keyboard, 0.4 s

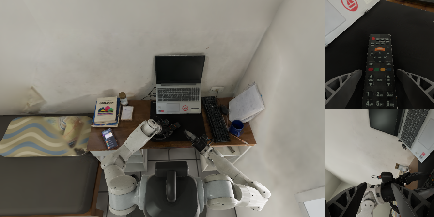R 149 1073 536, -72 -24 66, -1 94 33, 45. L 45 1208 634, 57 74 35, 52 1 -86, 62. Camera 1239, 0 83 56, 100 0 0

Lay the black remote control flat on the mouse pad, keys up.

L> a46 r51 s27 i1 q3 l1
